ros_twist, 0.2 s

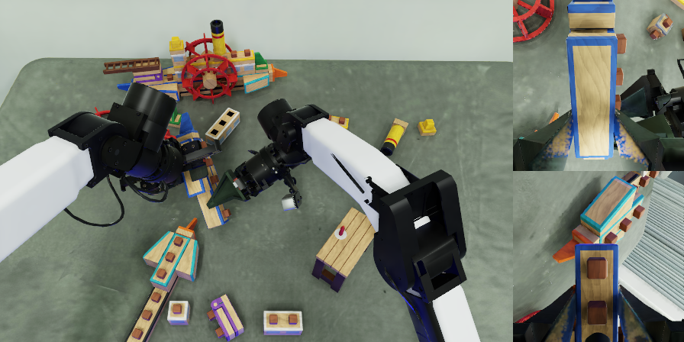R 379 65 96, -34 80 -50, -63 21 75, 31. L 392 102 157, 42 -28 -86, 14 -92 37, 31. Camera 5 -8 708, 58 0 -81, 1 -100 0

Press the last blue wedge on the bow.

right_twist: {linear: {x: -0.013, y: 0.017, z: 0.035}, angular: {x: 0.09, y: -0.03, z: 0.06}}
right_gripper: {position: 0.000}
left_twist: {linear: {x: 0.024, y: 0.001, z: -0.030}, angular: {x: 0.04, y: 0.05, z: 0.07}}
left_gripper: {position: 0.000}
